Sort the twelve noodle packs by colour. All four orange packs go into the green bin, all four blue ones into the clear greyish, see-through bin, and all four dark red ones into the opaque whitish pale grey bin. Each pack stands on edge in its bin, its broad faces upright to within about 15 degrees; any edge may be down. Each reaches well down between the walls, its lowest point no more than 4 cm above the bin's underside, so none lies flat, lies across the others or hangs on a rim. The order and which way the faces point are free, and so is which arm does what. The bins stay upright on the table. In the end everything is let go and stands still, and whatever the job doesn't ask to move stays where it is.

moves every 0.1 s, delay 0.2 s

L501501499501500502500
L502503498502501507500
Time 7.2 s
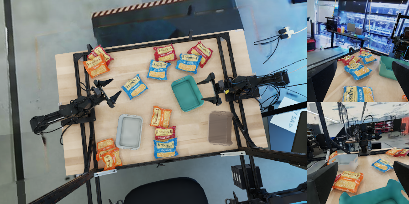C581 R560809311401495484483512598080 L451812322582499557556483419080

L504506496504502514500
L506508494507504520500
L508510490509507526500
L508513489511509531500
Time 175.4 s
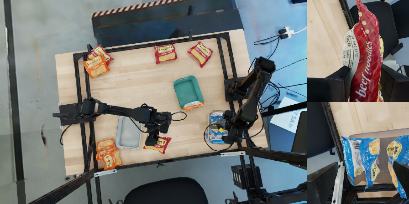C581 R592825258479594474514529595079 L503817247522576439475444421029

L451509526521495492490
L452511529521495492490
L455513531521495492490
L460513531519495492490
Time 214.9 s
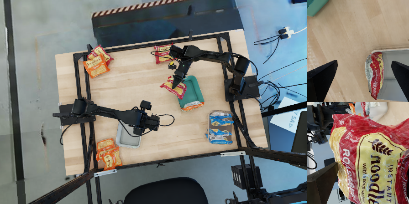C581 R527816316459528413522595520078 L492819282520596521471526408079

L550468547527505490500
L539470541524503493500
L527476532519501495500
L515486520512500498500
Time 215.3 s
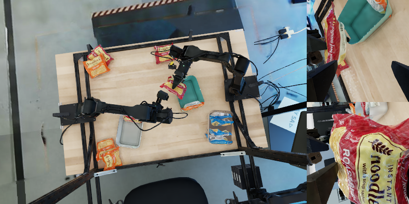C581 R527816316459528413522595520078 L515808301539578550469562428079

L505495508505499500500
L501500502
hold
hold
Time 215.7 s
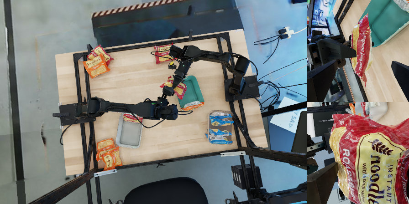C581 R527816316459528413522595520078 L521803308541569560470572438079

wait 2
L498503505499500499494
L496506511499500499494
L496508513499500499495
L496507510499500499500
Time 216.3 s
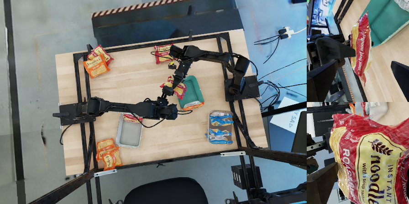C581 R527816316459528413522595520078 L520804309541569560471572437076

L497507510499500499493
L498506511499500498493
L498508511
L498507509499500499500
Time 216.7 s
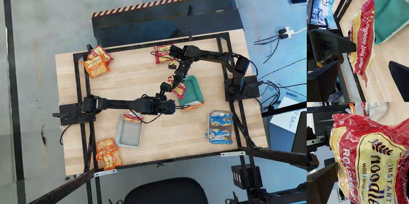C581 R527816316459528413522595520078 L519806314542569559472572436069

L499504506
L501503504
L503505504
L503506505
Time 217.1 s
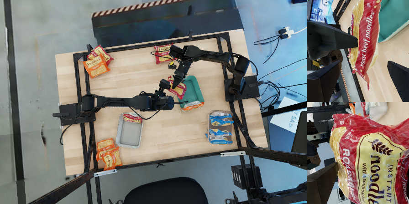C581 R527816316459528413522595520078 L518808317543569558473571435067

L503506505
L502505503
L502505503
L503505503
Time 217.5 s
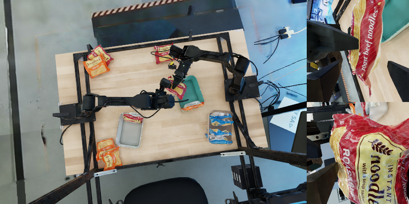C581 R527816316459528413522595520078 L519810319543569558474571435067

L503505502
L503503502
L502503503
L503504503
